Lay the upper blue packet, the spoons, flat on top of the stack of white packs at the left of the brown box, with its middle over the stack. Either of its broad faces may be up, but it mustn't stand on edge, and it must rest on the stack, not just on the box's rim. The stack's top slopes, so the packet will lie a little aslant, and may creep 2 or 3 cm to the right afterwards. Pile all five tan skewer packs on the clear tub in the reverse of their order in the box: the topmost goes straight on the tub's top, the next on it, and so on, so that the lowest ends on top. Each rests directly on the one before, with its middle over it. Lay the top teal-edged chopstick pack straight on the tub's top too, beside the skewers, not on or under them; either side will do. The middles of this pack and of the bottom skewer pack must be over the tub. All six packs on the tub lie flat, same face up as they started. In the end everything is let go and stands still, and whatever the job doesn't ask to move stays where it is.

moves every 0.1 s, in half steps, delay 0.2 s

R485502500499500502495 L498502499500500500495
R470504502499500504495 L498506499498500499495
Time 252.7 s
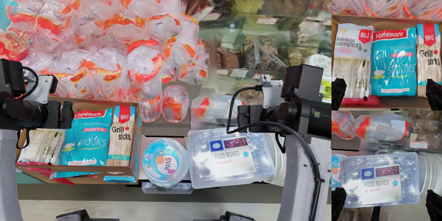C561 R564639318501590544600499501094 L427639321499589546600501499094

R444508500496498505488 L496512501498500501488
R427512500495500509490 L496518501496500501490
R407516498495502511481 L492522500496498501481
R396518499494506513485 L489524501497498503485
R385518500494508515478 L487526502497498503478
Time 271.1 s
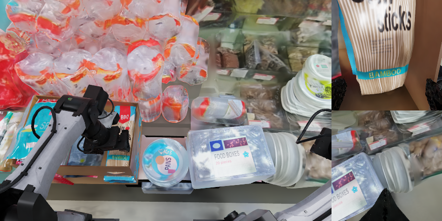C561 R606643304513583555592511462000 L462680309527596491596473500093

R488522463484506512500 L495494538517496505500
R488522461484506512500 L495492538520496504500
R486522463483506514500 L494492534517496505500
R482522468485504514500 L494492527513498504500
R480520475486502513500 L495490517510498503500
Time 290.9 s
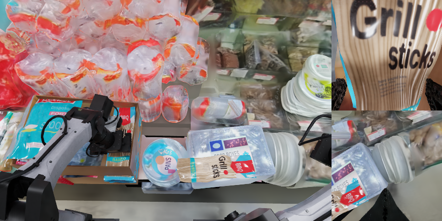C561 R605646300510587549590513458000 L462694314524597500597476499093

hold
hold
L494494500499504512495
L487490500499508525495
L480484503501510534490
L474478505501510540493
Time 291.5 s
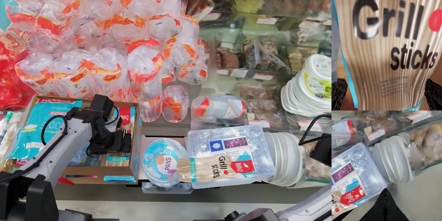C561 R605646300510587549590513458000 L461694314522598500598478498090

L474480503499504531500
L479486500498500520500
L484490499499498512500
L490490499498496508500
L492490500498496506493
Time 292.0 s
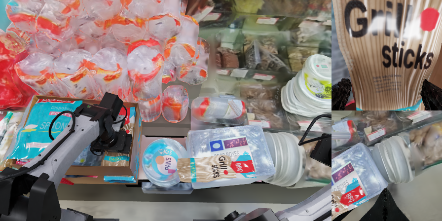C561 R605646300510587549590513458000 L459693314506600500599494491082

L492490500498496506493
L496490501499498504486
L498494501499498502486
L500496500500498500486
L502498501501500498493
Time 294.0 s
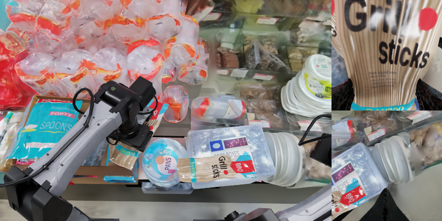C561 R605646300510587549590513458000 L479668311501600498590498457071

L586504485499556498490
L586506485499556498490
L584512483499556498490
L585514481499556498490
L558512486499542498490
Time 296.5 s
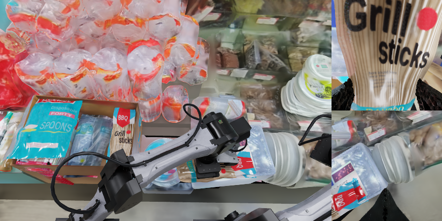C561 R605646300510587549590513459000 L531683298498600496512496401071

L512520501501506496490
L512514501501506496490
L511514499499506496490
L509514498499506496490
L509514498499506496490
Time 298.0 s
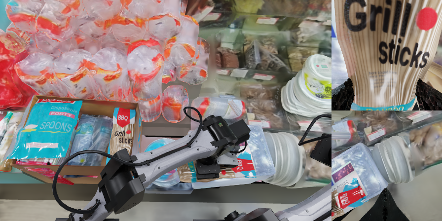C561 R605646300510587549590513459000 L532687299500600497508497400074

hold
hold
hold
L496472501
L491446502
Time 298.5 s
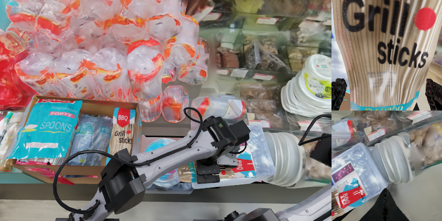C561 R605646300510587549590513459000 L532688298499600497508497400093

L471432508498482499500
L446430513496468499500
L419444514493454502500
L406440521496446501500
L406438522497442497500
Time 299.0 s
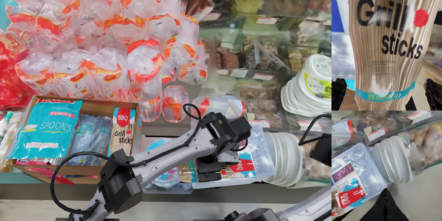C561 R605646300510587549590513459000 L530683299500600497514497401093

L413444518497444497500
L414454516497444497500
L416458515497444497500
L414460515497442497500
L416458517498442493500
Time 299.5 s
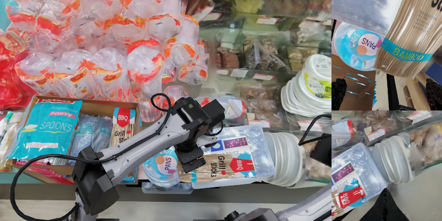C561 R605646300510587549590513459000 L514676304501600495546495411093

L414464516496444493500
L413468514496444491500
L413474514497446489500
L415476513498446485500
L416478515501446484500
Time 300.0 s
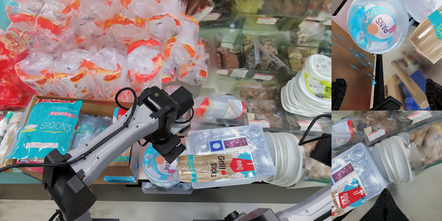C561 R605646300510587549590513459000 L497672308504600493574492433093

L418480516501446484500
L420484516501448484500
L420486516501448484500
L420486516501450482500
L418486516501450482500
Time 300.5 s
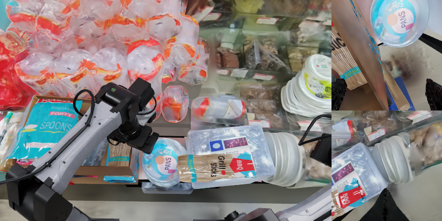C561 R605646300510587549590513459000 L479672311512599493592486462093

L427502514503454484500
L442516512502460486500
L462520510503470488500
L484522512507482490500
L497520512509490492500
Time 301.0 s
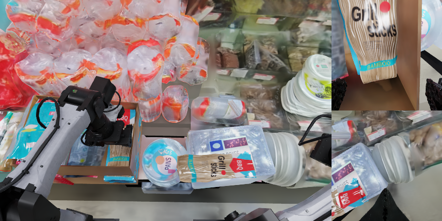C561 R605646300510587549590513459000 L463675312520598494598479493093

L504518509510494493500
L503512511510494495500
L503506511510494495500
L503502511510496495500
L502502509510496495500
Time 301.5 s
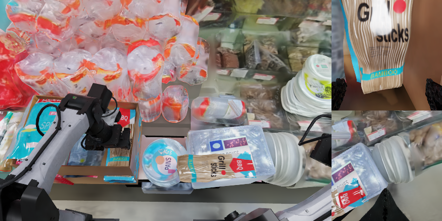C561 R605646300510587549590513459000 L462682313522597494597478498093

L502504507507496496500
L502504507507496496500
L502498507507496496500
L500494506507496496500
L500488506507496496500
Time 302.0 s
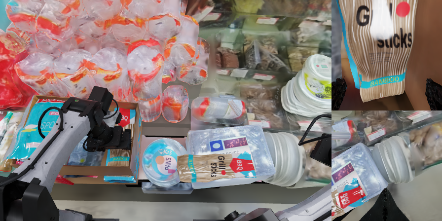C561 R605646300510587549590513459000 L462685313523597496597477498093

L501488504507498496500
L501488504506498495500
L501486502505498497500
L501488502505498497500
L499490502
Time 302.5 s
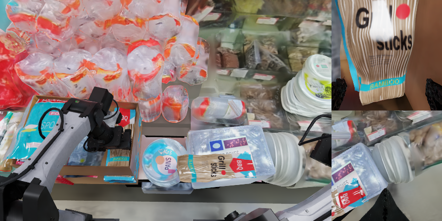C561 R605646300510587549590513459000 L462686313523597497597477498093

L499494502
hold
hold
hold
L499518502
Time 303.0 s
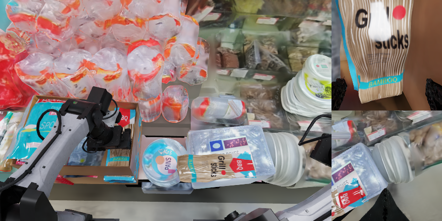C561 R605646300510587549590513459000 L462684313524597499597476498093

L499536502501498498500
L500534500
L499536502
L502532507
L503536505
L501530502
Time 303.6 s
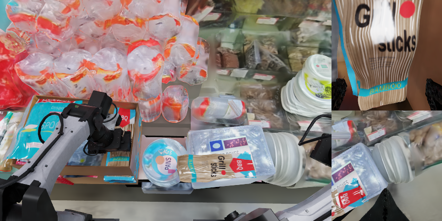C561 R605646300510587549590513459000 L462689313525597499597475499093

L501528504
L501528502498498499500
L501528502
L502528501
L502530501
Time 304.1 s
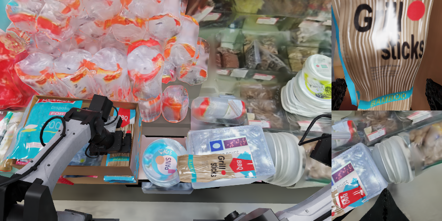C561 R605646300510587549590513459000 L462693313526597500597474499093

L502528499
L502524499
L502520499
L502518499
L502518499
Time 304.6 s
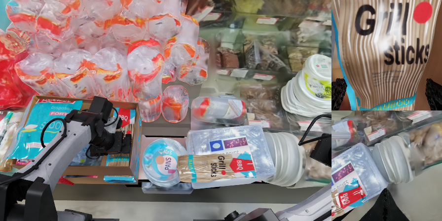C561 R605645300510587549590513459000 L462695313526597501597474500093

L502516499
L503510497
hold
hold
hold
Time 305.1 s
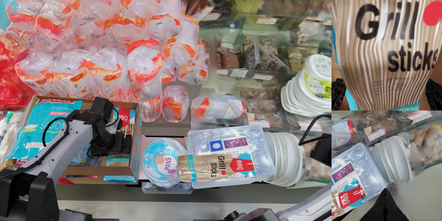C561 R605645300510587549590513459000 L462697313525597499597475501093

L492494500500504513495
L483490501500508527495
L476484505501510540490
L467476507502512549493
L469478506501508538500
L474484503501504525500
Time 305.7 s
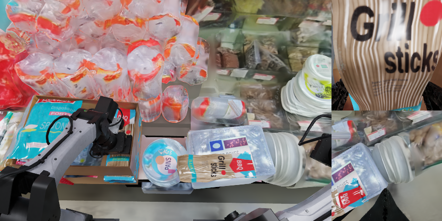C561 R605645300510587549590513459000 L461697314517599499599483497084

L481488501499502516500
L485488500500502513500
L485488500500502513493
L485488500500502513493
L487490500499502510486
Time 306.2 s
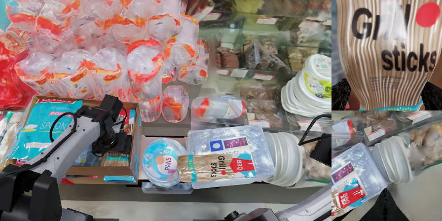C561 R605645300510587549590513459000 L460696314508600499600492495081

L490492499500500506486
L494496498499500504486
L498498499499500502493
L499498498500500500493
L500476500501500498493
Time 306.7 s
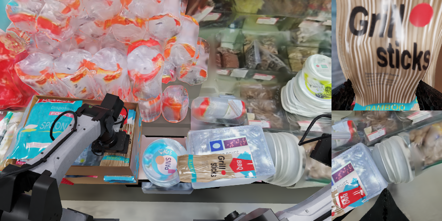C561 R605645300510587549590513459000 L458695314503600499600497494071

L502454501
L501420502
L500396500
L504384493501504498490
L509382484498508499490
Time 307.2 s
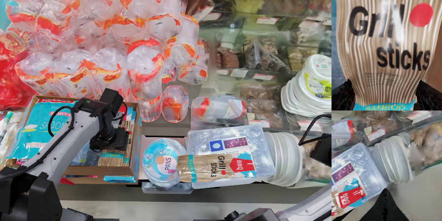C561 R605645300510587549590513459000 L458687316503600499600497494071

L535412473496524499490
L558446467494538500490
L573482463491548502490
L577498472493550502490
L578502481496550499490
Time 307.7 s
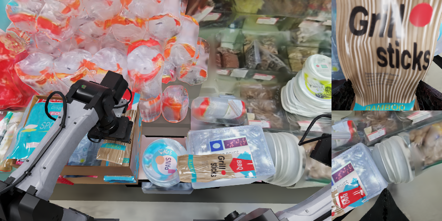C561 R605645300510587549590513459000 L465668315503600501598497482071

L579500488499552498490
L582500491501552496490
L584500491501552496490
L584502489501554496490
L584502491499554496490
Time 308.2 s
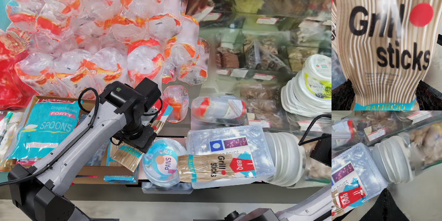C561 R605645300510587549590513459000 L481669310501600498588498452071

L582504489499554496490
L583506487499554496490
L587510482499554496490
L589512480499556496490
L560510486499540498490
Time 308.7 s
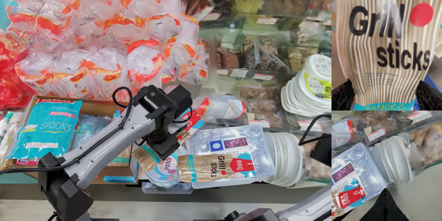C561 R605645300510587549590513459000 L498669308501600497567498426071

L560514486499538498490
L563516485499540496490
L558512488499534496490
L566518482499540496490
L572520481499542496490
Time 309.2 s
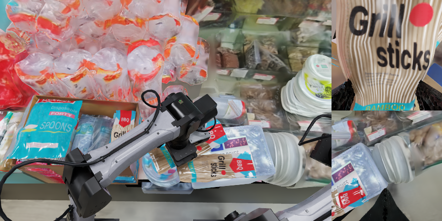C561 R605645300510587549590513459000 L512672304500600497546498411071

L562518487499536496490
L561522483499536496490
L554520485499536498490
L558516488499534496490
L545514488499528496490
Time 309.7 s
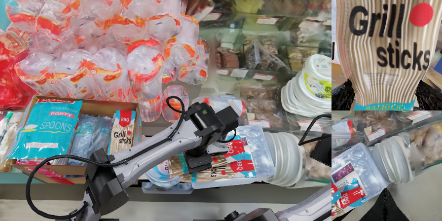C561 R605645300510587549590513459000 L523676301500600497526498403071

L528522489496522499490
L519524493496516499490
L520526497496514499490
L520526495496512499490
L522526496499512498490
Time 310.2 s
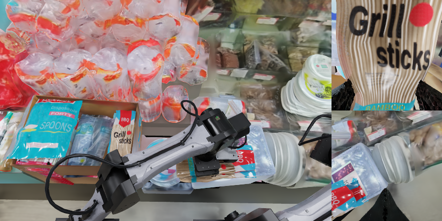C561 R605645300510587549590513459000 L529679299499600497513497401071

L521518498499510496490
L521518500500508494490
L518524503500506494490
L518528503500506494490
L514528502499506496490
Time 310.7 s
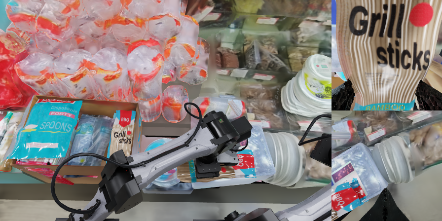C561 R605645300510587549590513459000 L530681298498600496510497401071

L514520502499506496490
L514516502500506494490
L514514502497506495490
L513514500497506495490
L513514500497504495490
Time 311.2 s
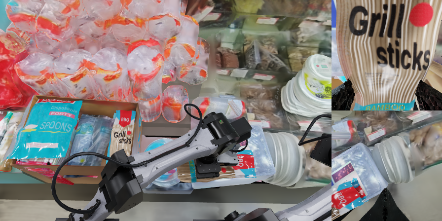C561 R605645300510587549590513459000 L531683298498600497510497401071

L510514501
L508512500
L504508499
L502504499
hold
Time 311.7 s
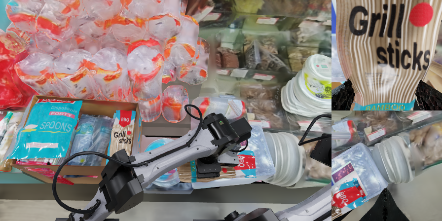C561 R605645300510587549590513459000 L532684299499600497508498400071

hold
hold
hold
hold
hold
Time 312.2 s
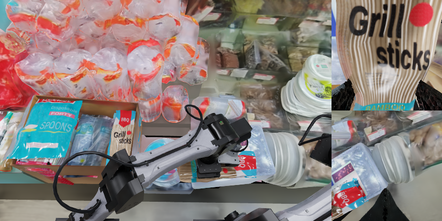C561 R605645300510587549590513459000 L532685298500600497508497400071

hold
L498500499500500500524
L498500499500500500524
L498500499500500500516
hold
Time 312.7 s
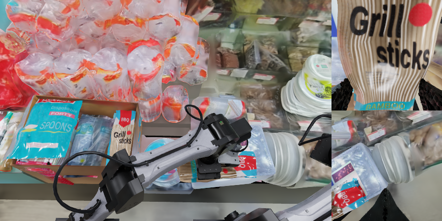C561 R605645300510587549590513459000 L532685298500600496508496400085

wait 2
L496470501503498497500
L493444502504498493500
L470434510504482493500
L447424516502466492500
L424428519502452494500
L410436522499444496500
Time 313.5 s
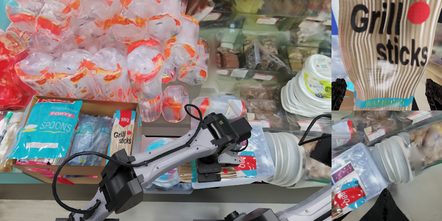C561 R605645300510587549590513459000 L532683299500600496510496401093

L411448520499442498500
L420456518496440499500
L422460517496440499500
L420462516497440497500
L415462513497440497500
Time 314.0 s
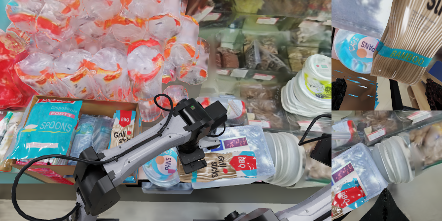C561 R605645300510587549590513459000 L517676304502600496540495409093

L415460513497440495500
L415464513498442493500
L413470512498442491500
L413474512499442489500
L416476515500442485500
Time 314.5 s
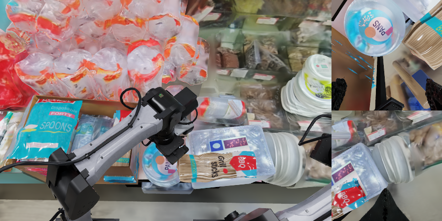C561 R605645300510587549590513459000 L500673308504600493570492429093

L418478516503444484500
L418482516503444484500
L450482513504462487500
L450482513504462487500
L444484515504460487500
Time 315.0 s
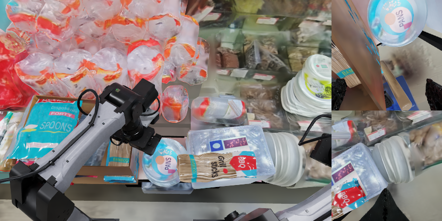C561 R605645300510587549590513459000 L481672310511599492590486458093

L454486509503466488500
L444482513505462489500
L440484512504460487500
L439512509504458487500
L447530511505462489500
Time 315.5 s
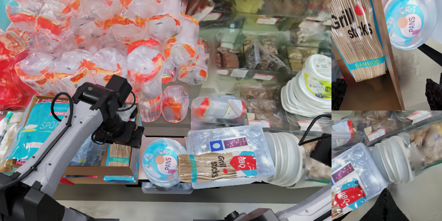C561 R605645300510587549590513459000 L470672312518598494596481480093

L470534510505474491500
L491530516509484492500
L501524519512490493500
L506522514512492495500
L506514514511494497500
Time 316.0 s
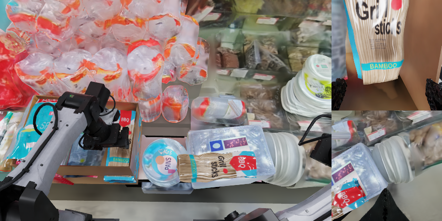C561 R605645300510587549590513459000 L461680312523597494597477498093

L506506516511494497500
L504504514511496497500
L503504511509496496500
L504506507509496498500
L505504510509496498500
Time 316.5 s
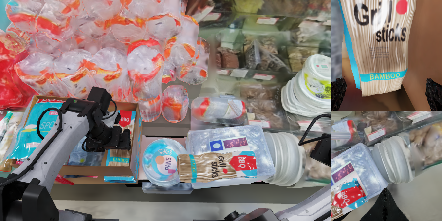C561 R605645300510587549590513459000 L461686313523597496597477499093

L505500510507496498500
L504494509507496498500
L502492507507496498500
L503492505507496498500
L501492504504496499500
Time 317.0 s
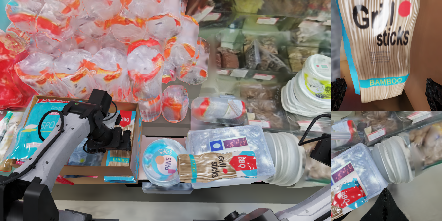C561 R605645300510587549590513459000 L461688313524597497597476499093

L503490505504496499500
L503488505504496499500
L503488505506498500500
L501490504
L501494504
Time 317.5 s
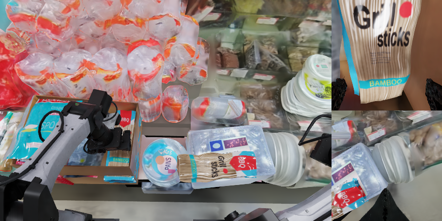C561 R605645300510587549590513459000 L461688313524597498597476501093

hold
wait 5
L499518502500500500500
L499536502499500498500
L498536499
L497544497
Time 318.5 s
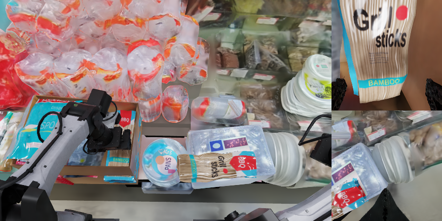C561 R605645300510587549590513459000 L462687314524597500597476500093

L499544498
L499548496
L499542496
L497536497
L497534497
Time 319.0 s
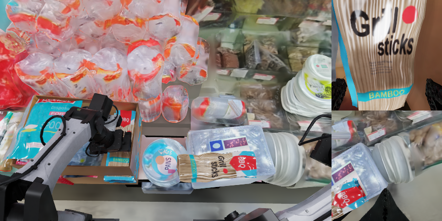C561 R605645300510587549590513459000 L462693314525597501597475500093

L497536495
L500538494495502496500
L500538494495502496500
L500532494495502496500
L500524492495502496500
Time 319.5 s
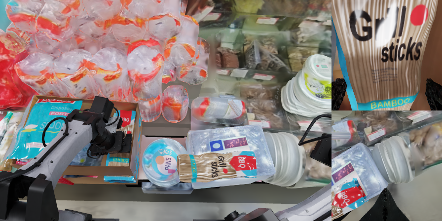C561 R605645300510587549590513459000 L462697314525597501597475500093

L500520492495502496500
L500518492492500498500
L501518490492500498500
L501516490492500498500
L501514490494500498500
